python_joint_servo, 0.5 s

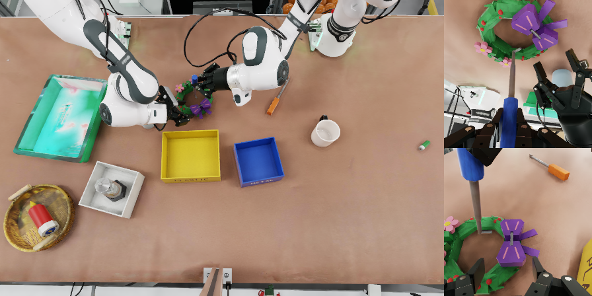R joints 7 27 25 -127 55 134 -136, 363 -121 69, -39 62 -68, 85 53 -1, 66. L joints -52 20 -1 -118 -84 136 -65, 315 -75 190, -27 -76 -59, 96 -25 -13, 20. Camera 860 33 1039, -32 -1 -95, 0 100 -1
right.servo_j([0.128, 0.464, 0.438, -2.209, 0.951, 2.338, -2.376])
right.gripper.move(0.066)
left.servo_j([-0.900, 0.344, -0.017, -2.065, -1.463, 2.369, -1.137])
left.gripper.move(0.020)

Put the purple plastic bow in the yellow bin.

right.servo_j([0.142, 0.498, 0.457, -2.202, 0.992, 2.380, -2.395])
left.servo_j([-0.900, 0.383, -0.017, -2.053, -1.490, 2.381, -1.097])
left.gripper.move(0.000)
